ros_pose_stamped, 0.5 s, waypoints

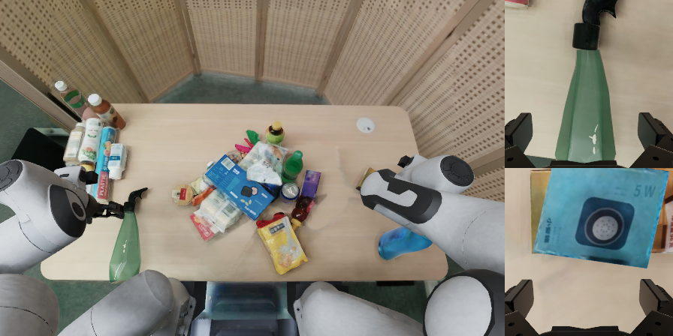R 340 -448 100, 10 -3 -99, -54 -84 -3, 85. L 237 408 170, -5 -1 -100, 18 -98 0, 85. Camera 122 -21 902, 36 1 -93, 2 -100 0
right_pose: {position: {x: 0.3405, y: -0.4481, z: 0.1004}, orientation: {x: 0.958, y: -0.281, z: 0.053, w: 0.002}}
right_gripper: {position: 0.0850}
left_pose: {position: {x: 0.2372, y: 0.4076, z: 0.1704}, orientation: {x: 0.996, y: 0.088, z: -0.024, w: 0.003}}
left_gripper: {position: 0.0850}

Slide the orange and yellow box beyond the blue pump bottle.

right_pose: {position: {x: 0.3400, y: -0.4443, z: 0.0371}, orientation: {x: 0.957, y: -0.282, z: 0.070, w: 0.006}}
